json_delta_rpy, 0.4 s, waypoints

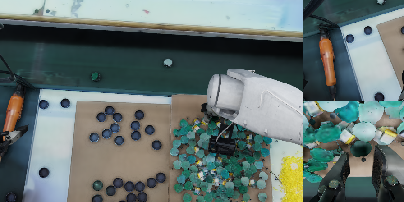R 433 -190 25, 0 -5 -100, 10 99 -5, 27. L 356 348 210, 77 -22 -60, -29 -96 -3, 120. Camera 229 -13 928, 25 2 -97, 7 -100 0

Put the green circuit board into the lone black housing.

{"right": {"position": {"x": -1.5, "y": -0.5, "z": -10.5}, "rotation": {"roll": -0.3, "pitch": 0.1, "yaw": 0.0}}}
